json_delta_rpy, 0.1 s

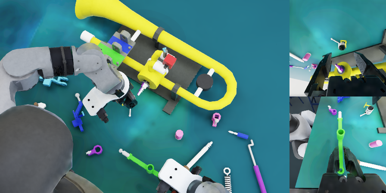R 150 -159 55, 13 70 -70, 99 -17 1, 10. L 302 6 58, 20 -15 -97, 55 84 -2, 56. Camera 6 -175 949, 33 14 -93, 40 -92 0

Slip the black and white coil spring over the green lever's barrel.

{"right": {"grip": 0.00}, "left": {"position": {"x": -0.1, "y": -0.5, "z": -0.2}, "grip": 0.67}}
